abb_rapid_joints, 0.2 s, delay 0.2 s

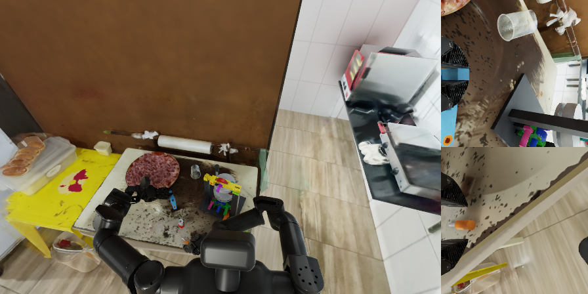R joints -77 -5 108 -110 62 -20 63, 260 185 36, 31 39 -87, -78 63 0, 41. L joints 103 122 58 -52 80 -30 -57, 533 338 76, 36 -79 -50, -91 -41 0, 14. Camera -121 26 1207, 68 1 -73, 4 -100 2
T_ROB_R: MoveAbsJ [-76.5,-5.2,107.7,-109.9,62.1,-19.8,63.4], vmax, fine, tool0;
T_ROB_R: g_MoveTo 40.9;
T_ROB_L: MoveAbsJ [102.8,122.4,58.4,-52.3,79.8,-30.5,-56.7], vmax, fine, tool0;
T_ROB_L: g_MoveTo 14.2;

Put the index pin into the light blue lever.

T_ROB_R: MoveAbsJ [-72.6,-5.1,105.9,-107.5,65.1,-22.8,63.2], vmax, fine, tool0;
T_ROB_R: g_MoveTo 40.4;
T_ROB_L: g_MoveTo 0.0;
